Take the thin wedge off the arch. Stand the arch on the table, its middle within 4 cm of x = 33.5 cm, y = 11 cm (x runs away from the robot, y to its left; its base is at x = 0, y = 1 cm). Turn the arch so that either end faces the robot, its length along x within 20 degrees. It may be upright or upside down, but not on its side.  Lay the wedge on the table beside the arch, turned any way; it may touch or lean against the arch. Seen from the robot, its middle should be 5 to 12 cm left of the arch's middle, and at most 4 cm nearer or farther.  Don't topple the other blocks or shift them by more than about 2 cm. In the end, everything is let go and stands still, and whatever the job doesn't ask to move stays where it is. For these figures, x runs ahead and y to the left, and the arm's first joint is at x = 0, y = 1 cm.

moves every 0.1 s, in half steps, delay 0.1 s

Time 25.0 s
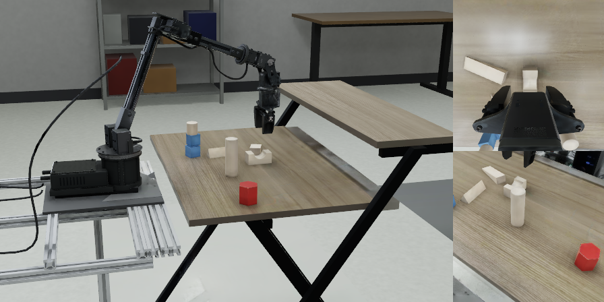C518 R524605614498600502473498596056

done
